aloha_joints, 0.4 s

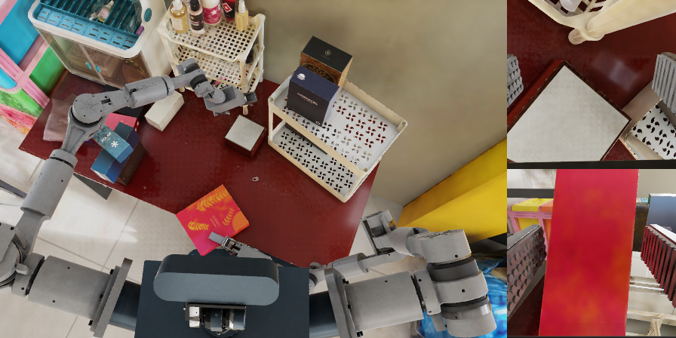R joints -74 102 -7 -49 71 -49 -125, 175 82 21, 42 88 -21, 9 19 98, 64. L joints 5 89 8 -42 85 -42 105, 601 22 124, 33 -25 -91, 24 -91 34, 80. Camera -40 -48 1334, 33 1 -94, 4 -100 0
[0.092, 1.553, 0.134, -0.740, 1.491, -0.732, 1.829, 1.00, -1.299, 1.784, -0.129, -0.862, 1.239, -0.856, -2.189, 0.80]

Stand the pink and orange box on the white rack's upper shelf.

[0.092, 1.553, 0.134, -0.740, 1.491, -0.732, 1.829, 1.00, -1.308, 1.790, -0.083, -0.850, 1.185, -0.831, -2.161, 0.83]
